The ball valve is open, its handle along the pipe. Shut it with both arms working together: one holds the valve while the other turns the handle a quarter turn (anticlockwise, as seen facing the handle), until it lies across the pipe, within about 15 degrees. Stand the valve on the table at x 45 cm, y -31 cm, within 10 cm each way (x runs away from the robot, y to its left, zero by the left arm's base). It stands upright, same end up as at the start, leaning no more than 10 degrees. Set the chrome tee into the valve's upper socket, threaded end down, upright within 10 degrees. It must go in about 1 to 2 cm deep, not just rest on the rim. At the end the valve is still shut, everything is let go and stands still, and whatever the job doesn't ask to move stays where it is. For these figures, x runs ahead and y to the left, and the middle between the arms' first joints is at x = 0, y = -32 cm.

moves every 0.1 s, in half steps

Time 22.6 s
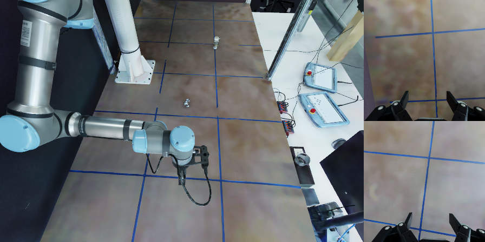C555 R496708326497600504503504400088 L524701743491600504484503401089

L504504486500498500474
L509508470500496500474
L519516442500490500474
L527520418501486497490
L539528386501482497489
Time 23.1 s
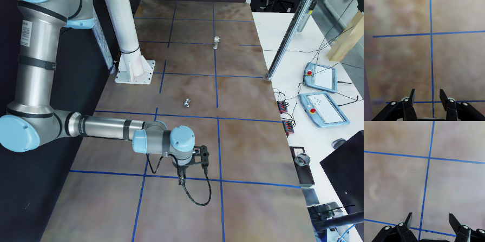C555 R496708326497600504503504400088 L526703737491599504488503401062

L546532360500478496500
L555536335500474496500
L560538314500470496500
L563538302500468496500
L565538294500466496500
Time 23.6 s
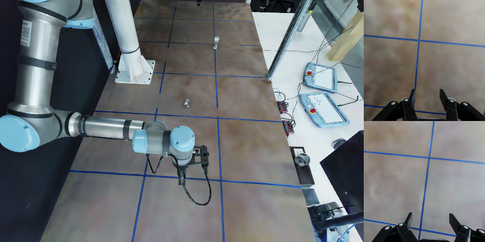C555 R496708326497600504503504400088 L534709713492600503502504400062

L566534291500466496500
L567532288500466496500
L566528286499466494500
L568526286499466494500
L567526288499464494500
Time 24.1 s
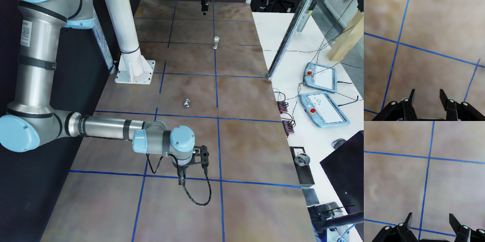C555 R496708326497600504503504400088 L545713681495600502520503402062

L567524288500464496500
L567522288500466496500
L566518291500466496500
L563516302500468496500
L560514310500468496500
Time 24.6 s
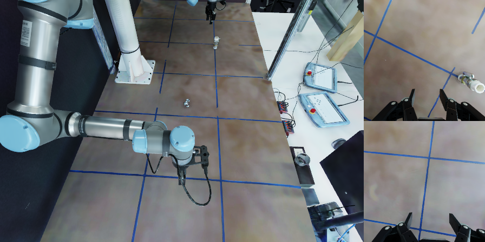C555 R496708326497600504503504400088 L555716650497600501537502407062

L553512327500472496500
L549512341500474496500
L545510358498476496500
L539510373498478496500
L533508392498482496500
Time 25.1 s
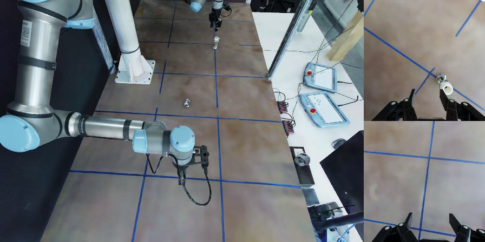C555 R496708326497600504503504400088 L562718627499600501549501413062

L529506405499484498500
L523504424499488498500
L519504438499490498500
L512502459
L508502473
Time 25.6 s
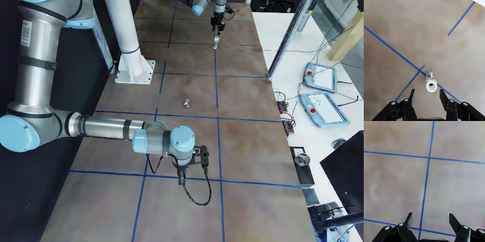C555 R496708326497600504503504400088 L565719616500600500555500416062

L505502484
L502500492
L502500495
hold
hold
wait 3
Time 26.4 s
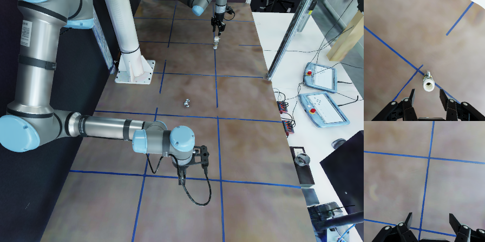C555 R496708326497600504503504400088 L566719615500600500556500417062

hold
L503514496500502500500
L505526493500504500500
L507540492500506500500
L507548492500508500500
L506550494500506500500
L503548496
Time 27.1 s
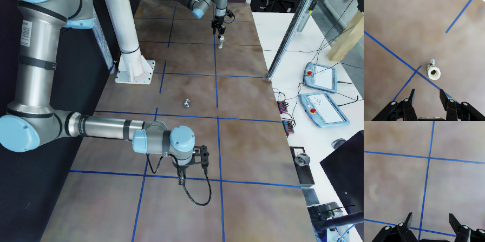C555 R496708326497600504503504400088 L567725614500600500553500415062

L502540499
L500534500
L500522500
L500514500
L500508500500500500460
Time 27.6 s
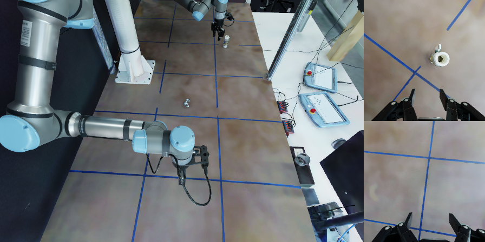C555 R496708326497600504503504400088 L567729614500600500553500415062

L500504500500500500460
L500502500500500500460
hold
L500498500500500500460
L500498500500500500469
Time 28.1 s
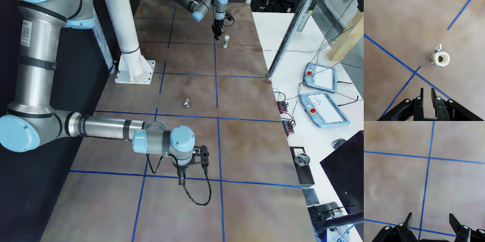C555 R496708326497600504503504400088 L567730614500600500553500415022

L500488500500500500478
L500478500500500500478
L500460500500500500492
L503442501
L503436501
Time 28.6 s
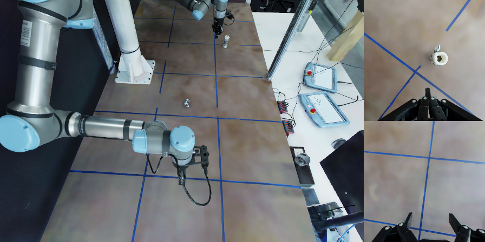C555 R496708326497600504503504400088 L567726613500600500552500415000

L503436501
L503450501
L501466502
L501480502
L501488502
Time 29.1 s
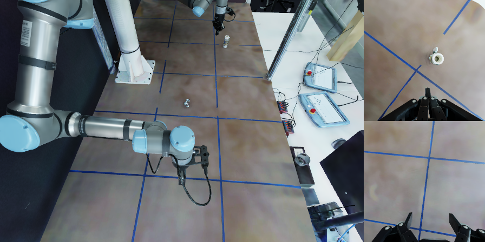C555 R496708326497600504503504400088 L567720613500600500552500415000

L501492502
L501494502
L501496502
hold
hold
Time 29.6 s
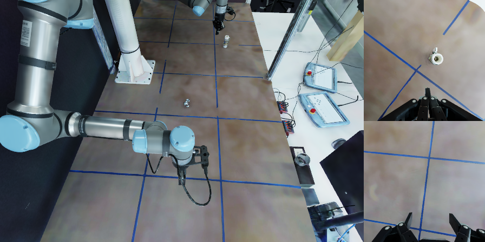C555 R496708326497600504503504400088 L567719613500600500552500415000

hold
hold
hold
L513502502500500500540
L525502505500500500540
L549504508500500500540
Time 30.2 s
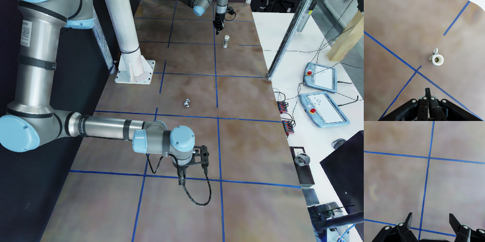C555 R496708326497600504503504400088 L568719614500600500553500415008

L568502509500500500540
L583504512500500500540
L591504513500500500531
L592504515500500500522
L589506514500500500522
